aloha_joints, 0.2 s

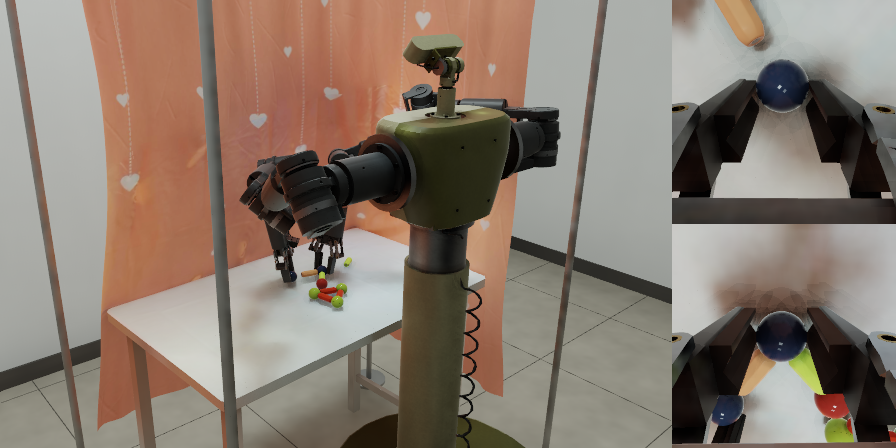R joints -4 113 -31 -36 -62 -62 -53, 482 -40 31, 0 17 -99, -96 -29 -5, 33. L joints -146 -108 147 -39 -46 81 92, 515 71 30, -5 -19 -98, -66 74 -11, 33. Camera -988 1149 863, 72 -60 -34, -64 -77 0
[-2.541, -1.888, 2.563, -0.672, -0.806, 1.411, 1.611, 0.42, -0.068, 1.968, -0.537, -0.637, -1.080, -1.087, -0.928, 0.43]

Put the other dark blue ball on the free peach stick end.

[-2.541, -1.889, 2.563, -0.672, -0.806, 1.411, 1.611, 0.29, -0.068, 1.977, -0.530, -0.619, -1.077, -1.096, -0.929, 0.33]
